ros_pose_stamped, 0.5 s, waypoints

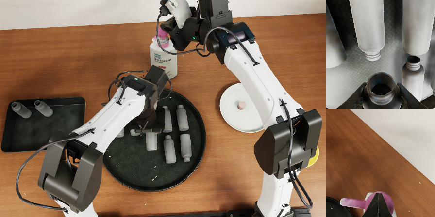R 514 2 276, 53 68 -51, 79 -61 0, 0. L 281 59 80, -10 -8 -99, -7 -99 9, 30. Camera 24 20 891, 37 0 -93, -5 -100 -2
right_pose: {position: {x: 0.5144, y: 0.0023, z: 0.2762}, orientation: {x: -0.780, y: -0.380, z: -0.446, w: 0.220}}
right_gripper: {position: 0.0000}
left_pose: {position: {x: 0.2814, y: 0.0593, z: 0.0796}, orientation: {x: 0.997, y: -0.036, z: -0.051, w: 0.044}}
left_gripper: {position: 0.0301}

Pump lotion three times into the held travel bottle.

right_pose: {position: {x: 0.5143, y: 0.0023, z: 0.2761}, orientation: {x: -0.780, y: -0.380, z: -0.446, w: 0.219}}
right_gripper: {position: 0.0002}
left_pose: {position: {x: 0.3773, y: 0.0696, z: 0.1577}, orientation: {x: 0.940, y: -0.192, z: 0.241, w: 0.149}}
left_gripper: {position: 0.0000}
